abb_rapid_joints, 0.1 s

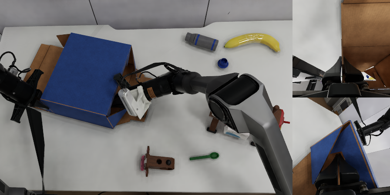R joints 34 143 -86 -83 -57 -21, 309 137 63, -15 92 -36, 46 39 80, 0. L joints 20 111 -63 -23 59 -40, 303 337 68, -9 -37 -92, 96 -27 1, 2. Camera -11 -21 851, 40 5 -92, 1 -100 -5
T_ROB_R: MoveAbsJ [33.5,142.9,-86.2,-83.3,-56.9,-20.8], vmax, fine, tool0;
T_ROB_R: g_MoveTo 0.0;
T_ROB_L: MoveAbsJ [19.7,111.2,-63.4,-22.8,59.0,-40.4], vmax, fine, tool0;
T_ROB_L: g_MoveTo 2.5;

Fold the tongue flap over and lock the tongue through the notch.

T_ROB_R: MoveAbsJ [31.2,140.3,-83.1,-82.3,-59.8,-22.8], vmax, fine, tool0;
T_ROB_L: MoveAbsJ [19.1,111.6,-62.9,-22.6,59.5,-40.4], vmax, fine, tool0;
T_ROB_L: g_MoveTo 0.0;
